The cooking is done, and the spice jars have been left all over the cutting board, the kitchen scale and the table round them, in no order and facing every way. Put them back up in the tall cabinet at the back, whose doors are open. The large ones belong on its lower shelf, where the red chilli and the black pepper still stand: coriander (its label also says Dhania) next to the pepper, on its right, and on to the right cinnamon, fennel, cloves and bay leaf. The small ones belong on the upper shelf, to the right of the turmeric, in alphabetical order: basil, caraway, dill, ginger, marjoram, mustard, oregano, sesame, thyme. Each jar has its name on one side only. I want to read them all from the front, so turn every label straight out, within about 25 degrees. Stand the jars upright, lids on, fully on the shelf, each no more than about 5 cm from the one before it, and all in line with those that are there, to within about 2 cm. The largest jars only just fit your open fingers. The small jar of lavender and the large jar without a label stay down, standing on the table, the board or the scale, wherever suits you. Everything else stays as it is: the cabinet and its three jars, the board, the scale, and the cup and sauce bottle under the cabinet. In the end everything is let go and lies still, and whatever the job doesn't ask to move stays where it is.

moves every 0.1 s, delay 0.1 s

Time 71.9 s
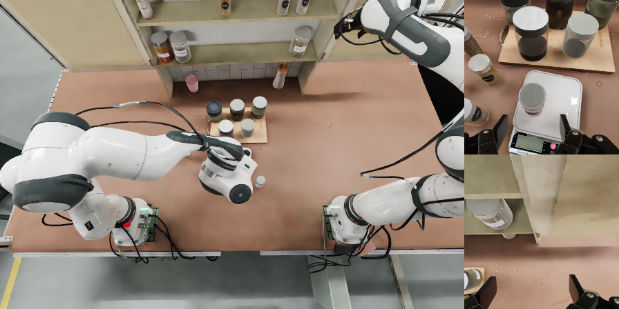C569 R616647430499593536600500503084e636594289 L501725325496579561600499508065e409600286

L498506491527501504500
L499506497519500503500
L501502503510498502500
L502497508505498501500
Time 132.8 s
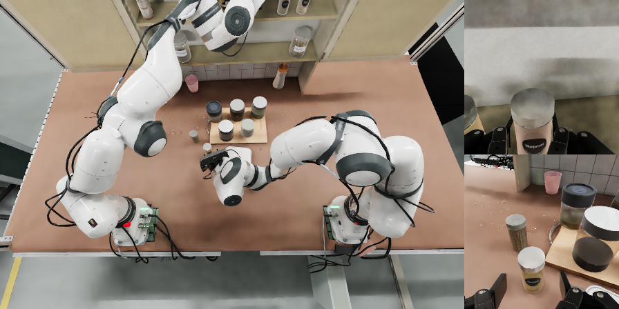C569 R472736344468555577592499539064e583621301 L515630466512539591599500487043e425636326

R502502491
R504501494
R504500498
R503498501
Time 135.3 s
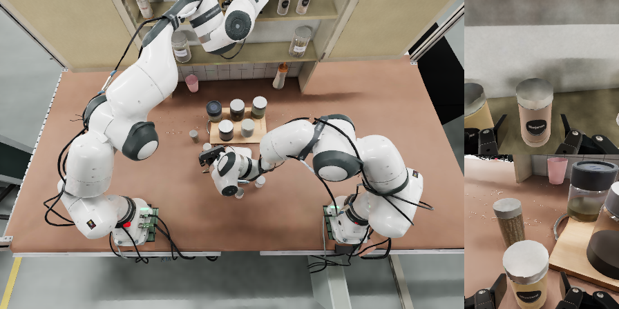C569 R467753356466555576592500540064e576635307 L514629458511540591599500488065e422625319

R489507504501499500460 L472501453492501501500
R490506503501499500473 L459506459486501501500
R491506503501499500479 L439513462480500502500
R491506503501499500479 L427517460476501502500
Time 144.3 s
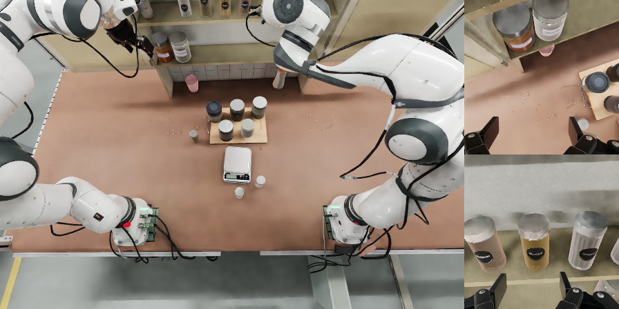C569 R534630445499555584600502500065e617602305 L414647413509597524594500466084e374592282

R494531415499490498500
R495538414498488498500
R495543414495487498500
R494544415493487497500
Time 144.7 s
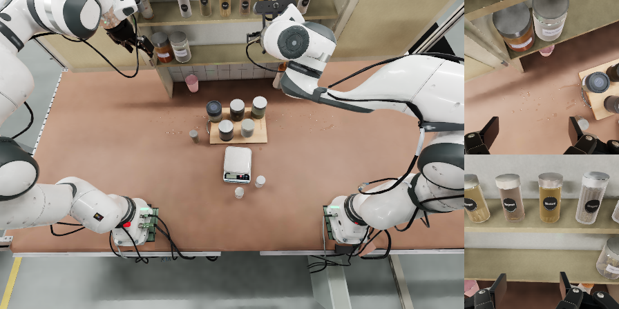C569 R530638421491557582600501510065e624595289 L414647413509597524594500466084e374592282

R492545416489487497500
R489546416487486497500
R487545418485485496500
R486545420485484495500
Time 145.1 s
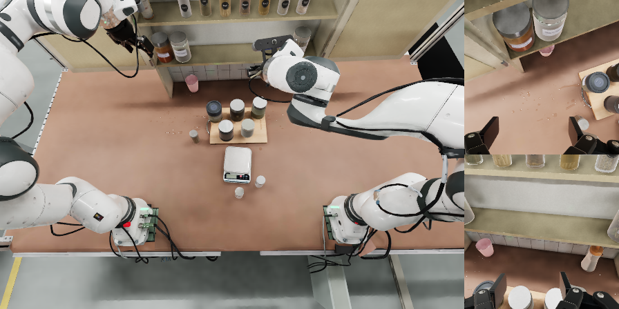C569 R528654397483566573598501522065e630593276 L414647413509597524594500466084e374592282

R485545422485483494500
R484546423485483494500
R483546424484483493500
R483546425484483492500
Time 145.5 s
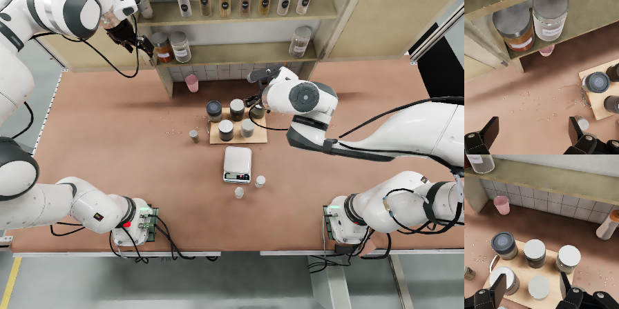C569 R524670373478578558594500535065e633592270 L414647413509597524594500466084e374592282

R483547426484483491500
R483547426484483491500
R482548426484482490500
R480550426484482489500
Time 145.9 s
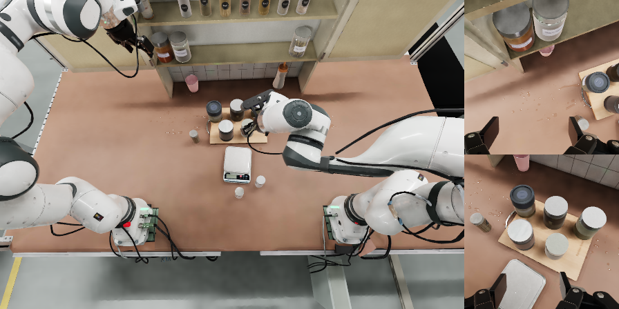C569 R521686351477588541588500548065e634592269 L414647413509597524594500466084e374592282

R477552427483482488500
R475555428483482488500
R473556429483482488500
R472557429483482487500
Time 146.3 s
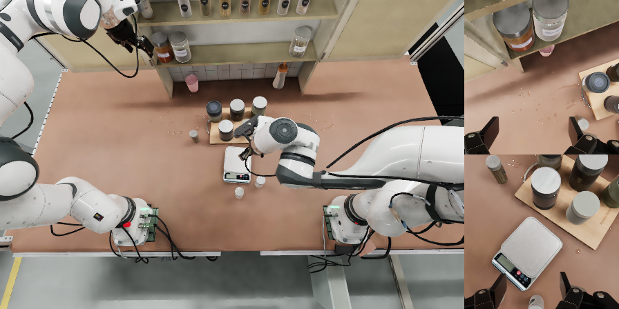C569 R519702329484596524579498561065e630593271 L414647413509597524594500466084e374592282

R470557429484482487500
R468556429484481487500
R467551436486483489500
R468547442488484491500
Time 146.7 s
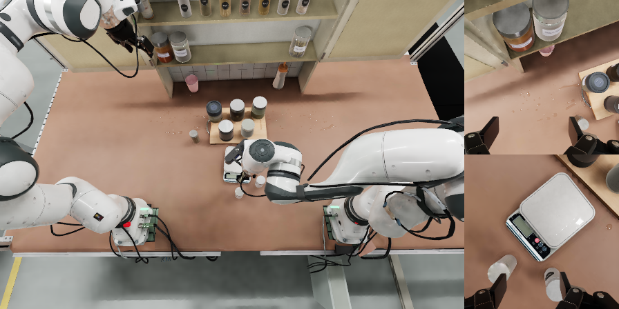C569 R516720309495599510569497572065e619595277 L414647413509597524594500466084e374592282

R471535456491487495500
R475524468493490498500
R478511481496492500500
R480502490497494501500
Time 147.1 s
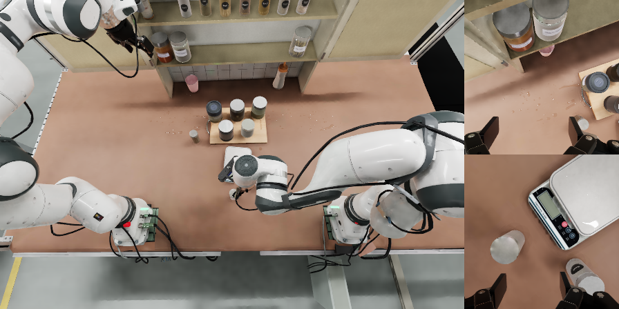C569 R513732296501600502562497578065e609598282 L414647413509597524594500466084e374592282

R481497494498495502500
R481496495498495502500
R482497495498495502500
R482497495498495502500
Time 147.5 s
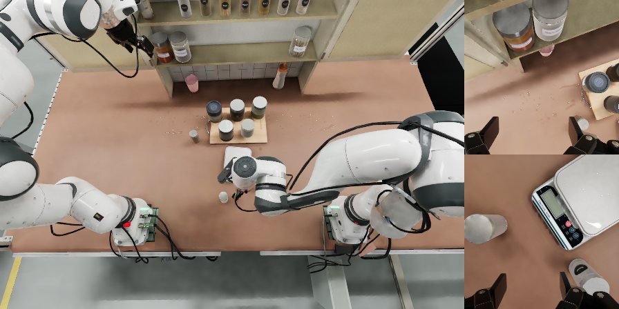C569 R512733295501600502561498579065e608599282 L414647413509597524594500466084e374592282

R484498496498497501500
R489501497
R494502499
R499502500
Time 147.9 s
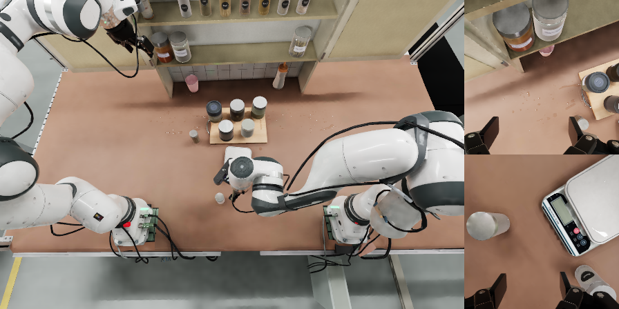C569 R508732294499600501558500581065e607599283 L414647413509597524594500466084e374592282

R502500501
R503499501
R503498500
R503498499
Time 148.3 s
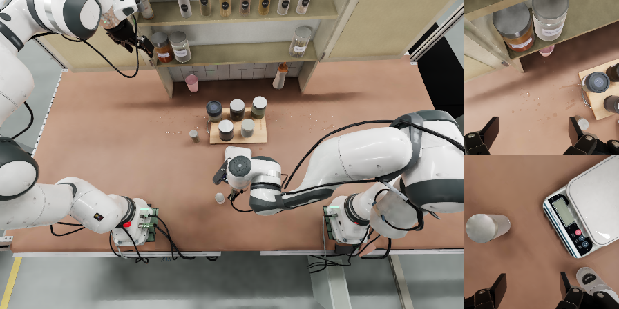C569 R508733294500600500558500581065e605600284 L414647413509597524594500466084e374592282

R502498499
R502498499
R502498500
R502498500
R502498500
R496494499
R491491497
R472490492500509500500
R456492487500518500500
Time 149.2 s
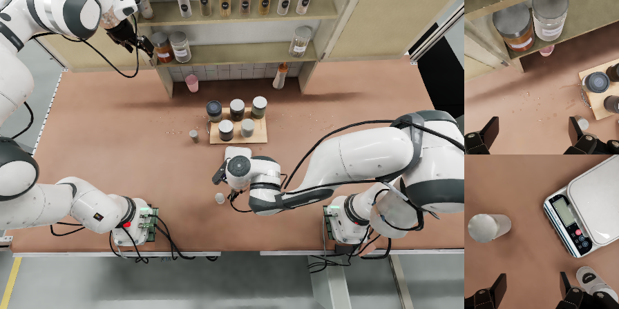C569 R507731294500600500558500581065e605600284 L414647413509597524594500466084e374592282

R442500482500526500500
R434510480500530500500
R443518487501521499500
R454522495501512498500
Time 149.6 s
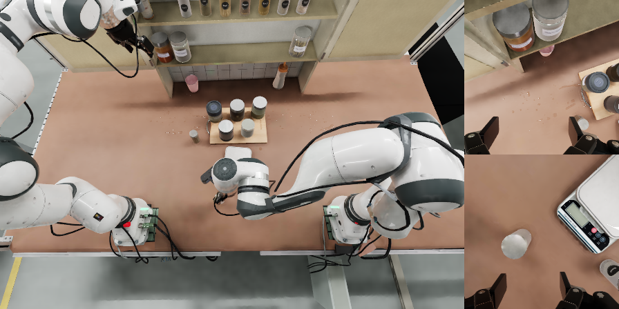C569 R493727288499600499576502565065e600603285 L414647413509597524594500466084e374592282

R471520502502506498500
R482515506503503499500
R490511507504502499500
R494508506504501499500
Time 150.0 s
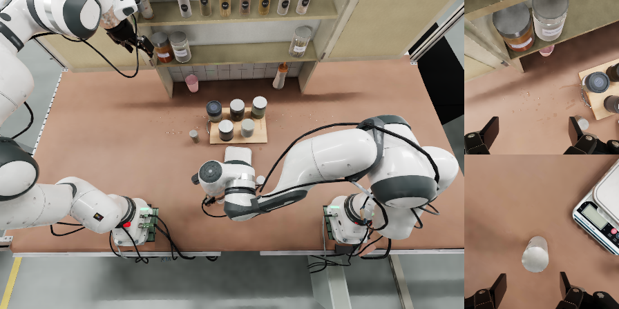C569 R485730286500600496580502560065e592609287 L414647413509597524594500465084e374592282

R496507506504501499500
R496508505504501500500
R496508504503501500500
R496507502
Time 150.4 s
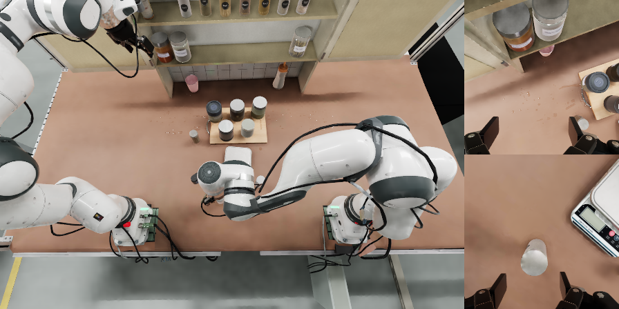C569 R485731287500600499581501559065e591609287 L414647413509597524594500465084e374592282

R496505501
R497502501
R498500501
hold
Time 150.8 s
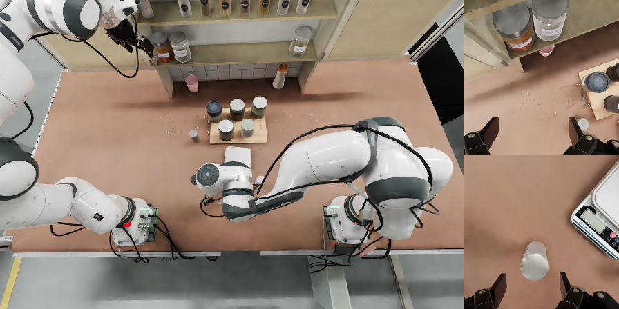C569 R484732288501600500581499559065e590610287 L414647413509597524594500465084e374592282

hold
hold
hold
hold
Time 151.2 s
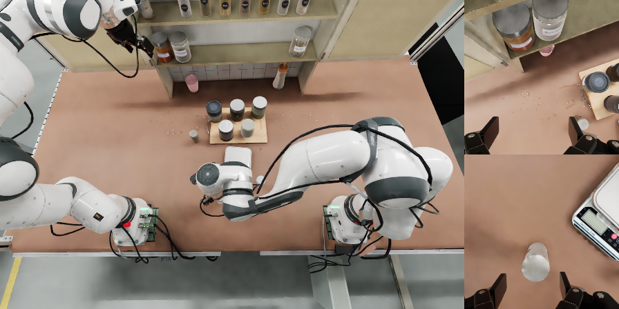C569 R483732288500600500581500559065e589611287 L414647413509597524594500465084e374592282

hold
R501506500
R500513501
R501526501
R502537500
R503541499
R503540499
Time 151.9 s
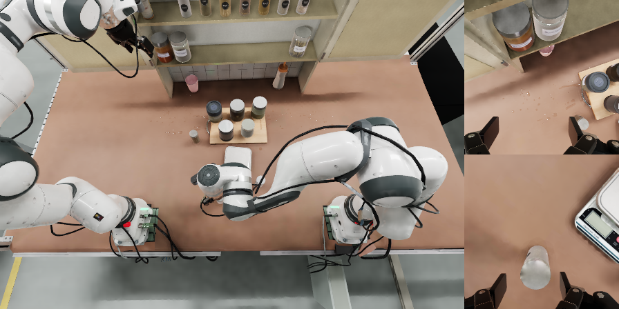C569 R483738288500600500581500559065e587612288 L414647413509597524594500465084e374592282

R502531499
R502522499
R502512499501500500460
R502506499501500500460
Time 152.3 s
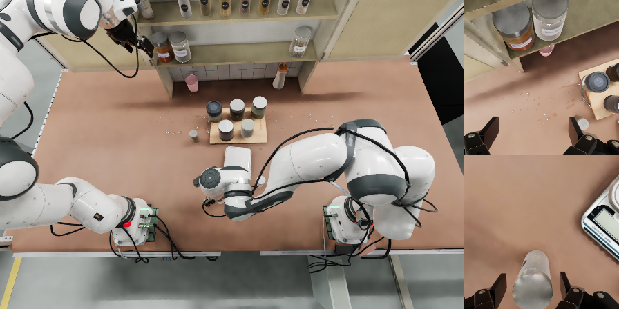C569 R483747288500600499581500559065e583616289 L414647413509597524594500465084e374592282

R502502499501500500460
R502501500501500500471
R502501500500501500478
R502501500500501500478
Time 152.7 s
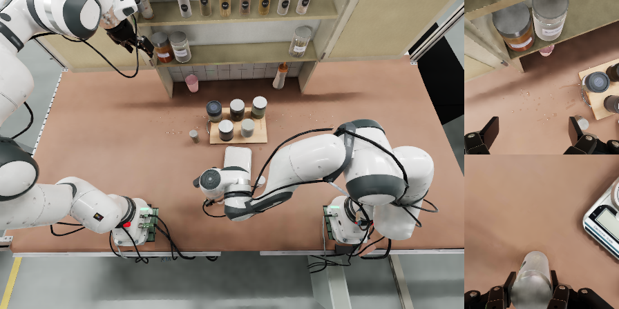C569 R483748288500600500581500559043e583617289 L414647413509597524594500465084e374592282

R503491500500500500478
R505482499
R507463499
R509446499
